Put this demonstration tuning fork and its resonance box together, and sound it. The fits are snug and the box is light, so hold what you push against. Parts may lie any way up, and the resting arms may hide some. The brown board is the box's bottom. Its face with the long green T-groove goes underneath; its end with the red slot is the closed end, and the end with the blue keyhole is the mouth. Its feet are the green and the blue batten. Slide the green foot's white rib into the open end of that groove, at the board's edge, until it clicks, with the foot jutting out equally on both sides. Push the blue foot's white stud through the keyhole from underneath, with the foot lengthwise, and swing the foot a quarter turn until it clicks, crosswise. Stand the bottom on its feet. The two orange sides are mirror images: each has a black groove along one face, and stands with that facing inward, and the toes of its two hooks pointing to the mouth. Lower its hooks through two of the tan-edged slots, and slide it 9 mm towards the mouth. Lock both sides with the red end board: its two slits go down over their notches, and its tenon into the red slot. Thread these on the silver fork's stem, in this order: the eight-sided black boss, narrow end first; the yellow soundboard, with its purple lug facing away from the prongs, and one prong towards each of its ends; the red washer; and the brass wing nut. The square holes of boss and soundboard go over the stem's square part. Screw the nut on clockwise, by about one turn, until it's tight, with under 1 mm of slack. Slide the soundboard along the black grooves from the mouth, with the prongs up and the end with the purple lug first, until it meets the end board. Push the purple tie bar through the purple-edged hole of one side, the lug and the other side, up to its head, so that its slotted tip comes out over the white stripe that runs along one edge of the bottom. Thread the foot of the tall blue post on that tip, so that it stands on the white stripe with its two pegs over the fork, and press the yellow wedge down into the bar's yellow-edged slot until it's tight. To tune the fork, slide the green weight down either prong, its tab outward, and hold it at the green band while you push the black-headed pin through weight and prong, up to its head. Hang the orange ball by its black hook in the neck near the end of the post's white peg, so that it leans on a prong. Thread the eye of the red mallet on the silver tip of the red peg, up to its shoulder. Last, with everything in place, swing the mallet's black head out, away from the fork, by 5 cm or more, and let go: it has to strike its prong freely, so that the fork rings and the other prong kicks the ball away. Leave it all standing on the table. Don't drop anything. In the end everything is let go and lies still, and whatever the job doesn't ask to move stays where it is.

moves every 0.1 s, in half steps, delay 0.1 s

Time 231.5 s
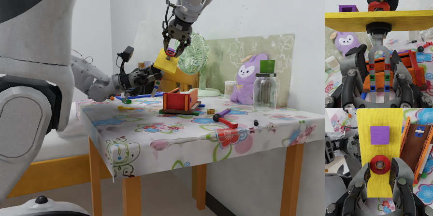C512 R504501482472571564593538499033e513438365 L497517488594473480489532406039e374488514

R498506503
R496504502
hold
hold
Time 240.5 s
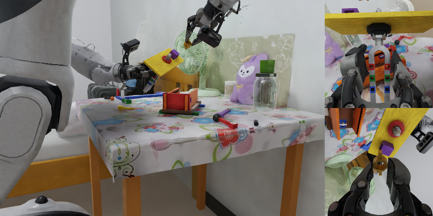C512 R518493477451573547413453483023e515419382 L496515487586493449452525416038e373480530

R478512506488492484490 L549482531501524514490
R482516515497496494490 L535486523502516508490
R490514510 L516496509501508505490
R494508503 L507496504
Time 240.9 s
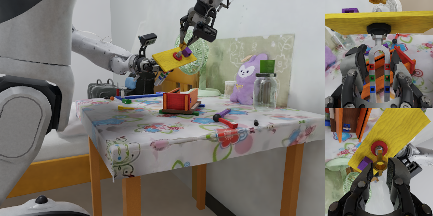C512 R515494478457581540410461482023e514414384 L504512492577501436437521425038e384477537

hold
hold
hold
hold
hold
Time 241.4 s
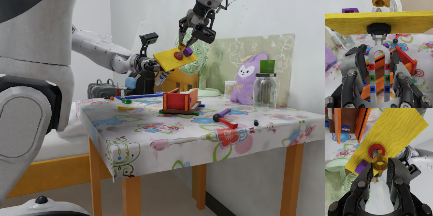C512 R514495478457581540410461482023e514415385 L505512493577502436437521426038e385477537

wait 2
R501502498
R503504499502500504490
R503504499504500505490
R504506500506500506490
R505506499506500506490
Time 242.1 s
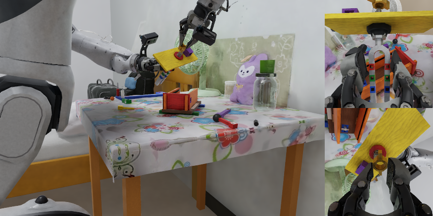C512 R514496478455580541410460481023e514416385 L505512493576502436437521426038e385477537

R508508498506500506490
R505506499504500505490
R505504499
R501504503
